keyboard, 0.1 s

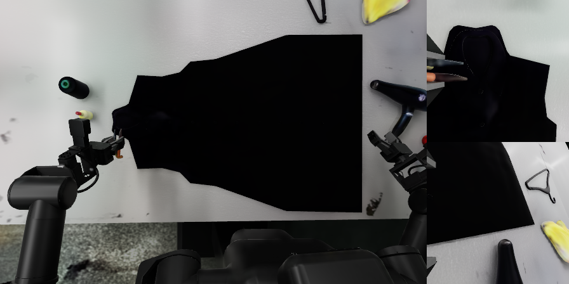R 691 851 35, -20 61 77, 94 35 -3, 95. L -257 865 1, 33 86 38, 94 -31 -12, 26. Camera 968, 9 100 0, 100 -9 0

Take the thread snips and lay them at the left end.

R> d11 f1 s1 k1 e1 l1 z5 L> a12 f3 s3 k1 q1 j2 x26
